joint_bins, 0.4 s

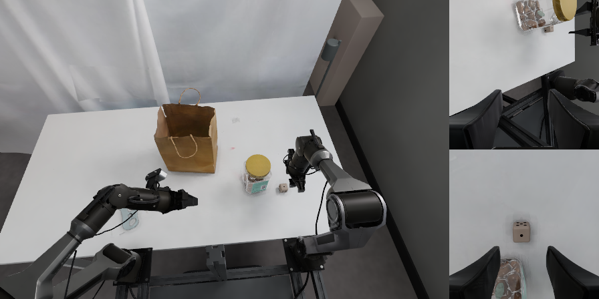R joints -15 88 -51 0 60 91, 246 -290 109, -2 1 -100, -100 -1 2, 49. L joints -23 57 -40 -43 54 -8, 136 79 228, 12 -70 -71, -11 -72 69, 50. Camera -110 -29 923, 52 -2 -85, -6 -100 -2

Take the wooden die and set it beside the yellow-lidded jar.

128 127 129 128 127 127 127 128 128 128 128 128 128 127
